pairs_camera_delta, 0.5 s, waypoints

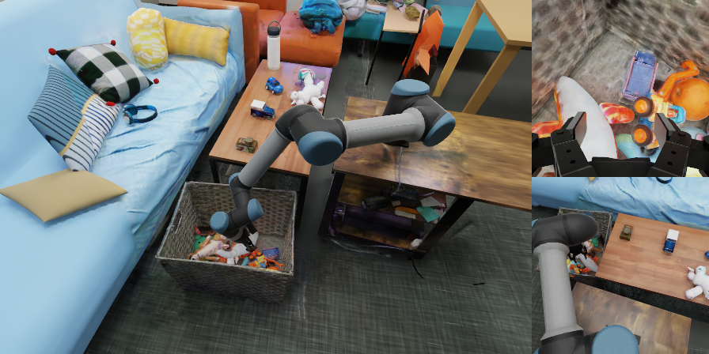R -69 294 1279, 36 45 82, 47 67 -58, 63. Camera 880, 0 -65 -76

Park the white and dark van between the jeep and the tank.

position x=+108 y=+45 z=+65 rotation rx=+5.7 ry=+8.7 rz=+1.7 grip=-1
